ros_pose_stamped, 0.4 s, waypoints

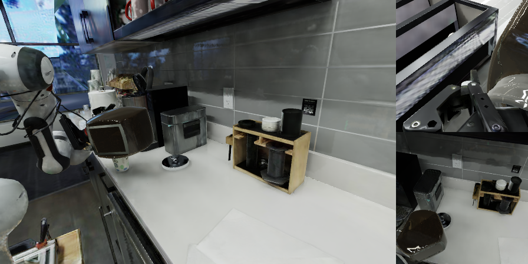R 359 332 294, 52 -53 66, 18 -69 -70, 26. Camera 228 -463 445, 51 79 -34, 83 -56 -6
pose: {position: {x: 0.3587, y: 0.3317, z: 0.2943}, orientation: {x: -0.221, y: 0.346, z: -0.893, w: 0.187}}
gripper: {position: 0.0264}

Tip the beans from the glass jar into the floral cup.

pose: {position: {x: 0.3558, y: 0.3301, z: 0.2940}, orientation: {x: -0.237, y: 0.322, z: -0.904, w: 0.150}}
gripper: {position: 0.0001}
